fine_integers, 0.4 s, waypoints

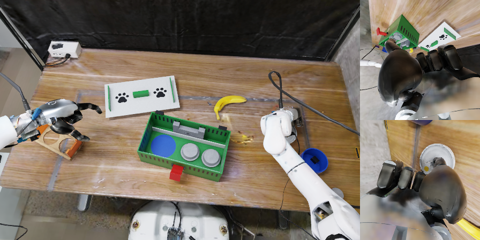R 594 -427 50, -24 -43 -87, -87 50 0, 31, tips -28 -141 239, -27 -183 241, -7 -144 142, 13 -146 137, 32 -150 128. L 475 309 253, -11 -56 -82, 98 -19 0, 88, tips -45 121 233, -47 226 233, -12 153 144, 5 159 133, 24 162 123. Camera 111 -8 1038, 46 2 -89, 5 -100 0
59403,-42690,5047,13434,-23141,3513,3079,-2833,-14099,23920,-2724,-18287,24071,-745,-14420,14213,1268,-14579,13723,3209,-14962,12794,47546,30868,25304,20642,17075,-6531,8751,-4460,12108,23312,-4748,22583,23297,-1232,15266,14426,533,15861,13308,2400,16229,12281

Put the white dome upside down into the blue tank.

58623,-39839,8585,15020,-23921,3751,0,-2862,-14031,23937,-2720,-18272,24067,-745,-14420,14213,1269,-14578,13724,3209,-14962,12794,48487,26095,25235,19454,16089,-8533,7592,-4280,12606,23385,-4507,21960,23427,-1232,15266,14426,531,15863,13305,2400,16229,12281
